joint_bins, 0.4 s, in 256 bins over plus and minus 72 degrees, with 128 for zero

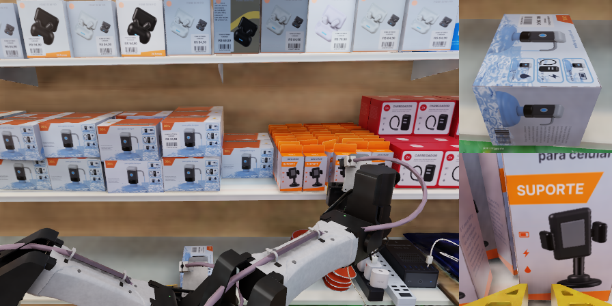R joints -50 69 67 -1 -48 0, 326 -424 314, 100 -3 -2, -3 -100 -3, 12. L joints -71 100 61 -8 -68 -45, 274 -83 75, 96 7 -26, 7 -100 -1, 93. Camera -321 -173 577, 96 1 -26, 1 -100 0

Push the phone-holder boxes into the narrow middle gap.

128 128 128 128 128 128 32 128 128 128 128 128 128 255
